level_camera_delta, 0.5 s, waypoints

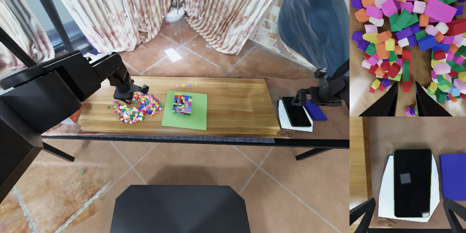R 558 545 377, -1 97 26, 100 1 -2, 100. L -213 593 426, 0 100 0, -9 0 -100, 25. Base. Camera 612, 0 87 50, 100 0 0

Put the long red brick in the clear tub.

R500500500500500500501 L498505499500500501499
